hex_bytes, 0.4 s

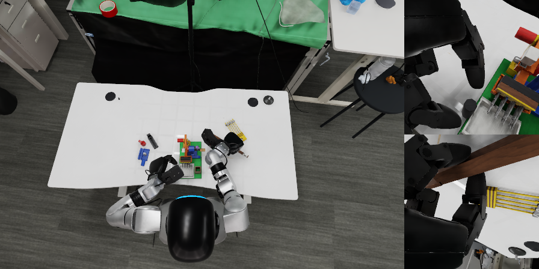R 120 1054 344, 0 100 -1, 57 1 82, 17, tips 5 74 132, 3 99 127, -42 45 65. L -132 1026 220, 47 88 1, 5 -1 -100, 39, tips 12 -61 128, 11 -108 133, -36 -43 61. Camera 1091, 0 93 36, 100 0 0

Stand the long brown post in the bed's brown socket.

7F88087F0800800800FFF800800800800800800800800800800800800800800800895800800800800800800800800800
